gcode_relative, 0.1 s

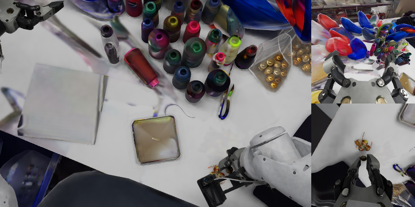R 269 -179 41, -17 15 -97, 68 73 0, 16. L 462 336 321, 93 -28 -25, -28 -96 3, 120. Camera 199 -6 1025, 16 6 -98, 34 -94 0

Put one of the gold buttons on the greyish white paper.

T1 G91 G1 X0.0 Y0.0 Z0.0 A0.0 B0.0 C0.0 S0.0
